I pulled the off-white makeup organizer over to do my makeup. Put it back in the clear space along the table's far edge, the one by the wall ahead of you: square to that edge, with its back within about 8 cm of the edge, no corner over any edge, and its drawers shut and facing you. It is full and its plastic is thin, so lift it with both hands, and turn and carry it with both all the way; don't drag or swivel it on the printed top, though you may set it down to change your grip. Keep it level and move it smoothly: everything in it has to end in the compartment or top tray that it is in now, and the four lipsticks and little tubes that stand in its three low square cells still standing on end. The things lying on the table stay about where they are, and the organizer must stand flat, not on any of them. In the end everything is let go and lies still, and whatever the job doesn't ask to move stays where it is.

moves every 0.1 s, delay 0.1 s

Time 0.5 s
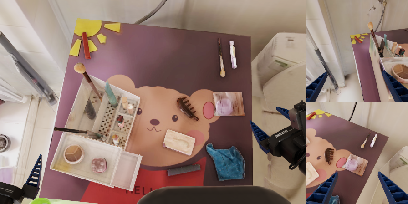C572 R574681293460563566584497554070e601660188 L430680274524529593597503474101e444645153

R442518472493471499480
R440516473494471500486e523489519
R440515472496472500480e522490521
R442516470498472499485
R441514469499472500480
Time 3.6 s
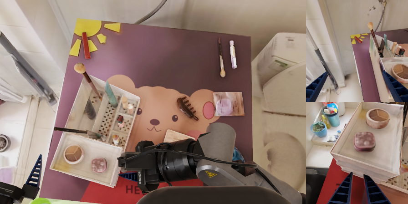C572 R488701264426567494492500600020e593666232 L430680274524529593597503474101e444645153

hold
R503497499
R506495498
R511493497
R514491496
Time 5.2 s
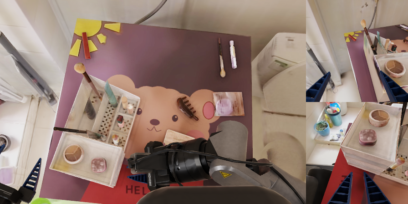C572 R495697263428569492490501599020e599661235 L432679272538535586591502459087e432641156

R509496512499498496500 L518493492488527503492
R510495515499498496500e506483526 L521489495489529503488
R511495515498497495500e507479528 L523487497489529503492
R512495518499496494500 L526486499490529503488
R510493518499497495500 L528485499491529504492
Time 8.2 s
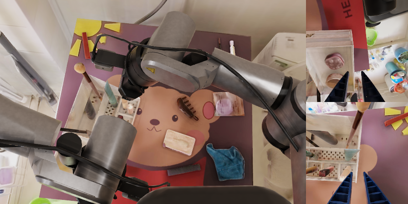C572 R490690320464593510520497598020e569621279 L472683256481598496474491404022e427597273

R499502501 L499502500
R497505501 L499504500
R495513502 L498509500
R493519502 L498513500e504490500
R493524502 L497515499e507487501
R492524502 L495514503
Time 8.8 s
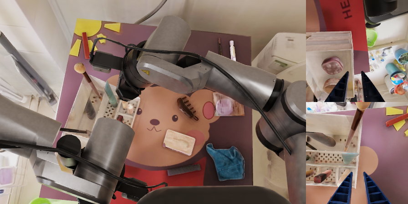C572 R487696321464593511519496598020e566623278 L471687256481598496475492404022e428596273

R493522501 L497513501
R493518501 L498512499
R496513501 L499509499e508489501
R498509500 L499506499e510484501
R499505500500500500480 L498501502501501501478
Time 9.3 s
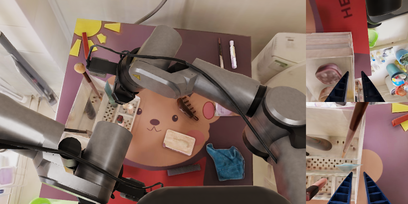C572 R484704322464593511520496598020e562627277 L470693256481598496475491404022e430594273

R499502500499500500480 L499500501500501500478
R500501500500500500493 L500500500500500500492
hold
hold
hold
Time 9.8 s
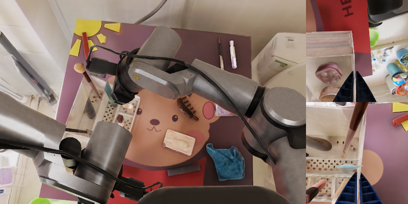C572 R484704322464593510520497598003e561627277 L470693256481598497474492404004e430592273

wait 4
R500499500 L500499500
R500497500 L500497500
R500492500 L500492500
R500488501 L500488501
R499484503 L500485502e500481495
R499482503 L500485502e501479494
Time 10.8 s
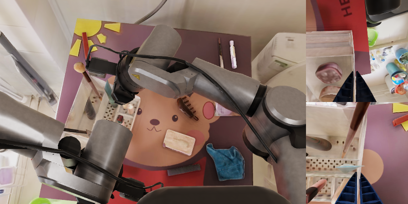C572 R484701321465593510519497598004e562626278 L470689256481598496474491404003e430590272

R499485503 L500489502
R499489502 L500492502
R499493501 L499496501
R499495502 L499498501
R499496502
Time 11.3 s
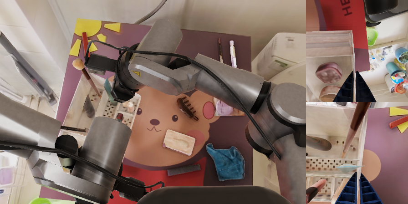C572 R484698321465593510519497598004e563624278 L470686256481598496474491404003e431585271

R499496502
R498496502
R498497501
hold
hold
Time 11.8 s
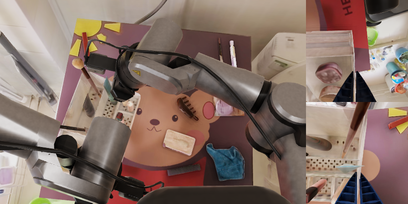C572 R484697321464593510519497598004e563624278 L470685256481598497474492404003e430585271

hold
R500498501 L500498501
R502497502500501500498 L500497502500501500498
R507494505500504500498 L500495506500504500498
R511492507500506500498 L500493510500506500498
R517493510500508500498 L500494515500508500498
R521495511500510500498 L499496518500510500498e498492496
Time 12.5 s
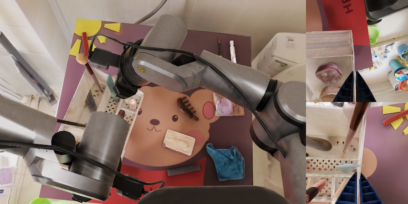C572 R489695324465593513528497596003e566623279 L469683260480598498466491407004e429583270

R526498512501512500498 L499498523500511499497e497494496
R528500513501513500498 L499500526500512499497
R529501513500513500498 L499501528501513500497
R528501512500514500498 L499500528501514500497
R528500511501514500498 L499500530500513500497
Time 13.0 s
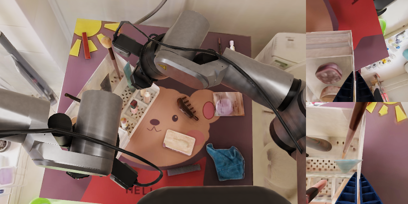C572 R503694330470593521551497586003e575622278 L469682273481598503443491418004e428582268

R527500511501514500498e517505495 L499501530500513500497
R526501510500514500498e514506495 L500501532500513500497
R526501509500514500498 L500500532500513500497
R526501509500514500498 L501500533501513500497
R525501508500514500498 L502501533501514500497
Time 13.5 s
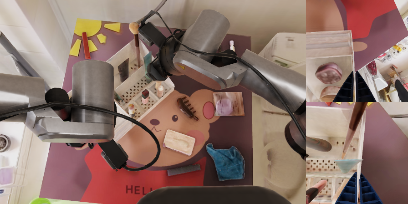C572 R516694336476593528572497570003e583623276 L468682290482598507424491435004e427584269

R525501507500514500498 L503501534500514500497
R524501507501514500498 L503501535500513500497
R523500507501514499498 L504501536500513500497
R522500507500513499498 L504501536500513500497
R521500507500513499498 L505501536501513500497
